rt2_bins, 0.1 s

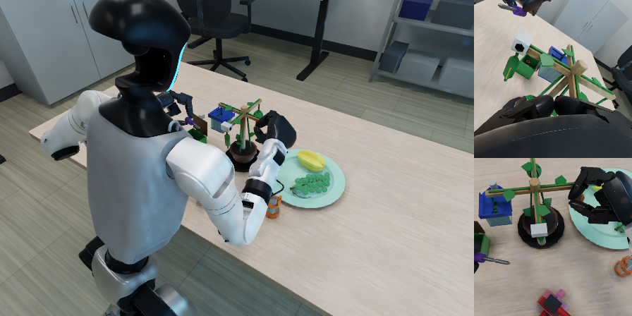R 327 -10 176, 7 93 -36, 83 14 54, 0, tips -31 84 128, -31 89 122, -59 42 53. L 217 159 184, 28 -81 -52, 83 -7 55, 12, tips 23 74 116, 24 95 119, 54 44 49. Camera -220 -413 694, 55 48 -68, 66 -75 0

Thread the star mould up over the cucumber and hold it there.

0 126 127 129 128 128 128 255 128 128 128 128 128 128 128 128 128 128 128 128 128 128 128 255 128 128 128 128 128 128 128 128 128
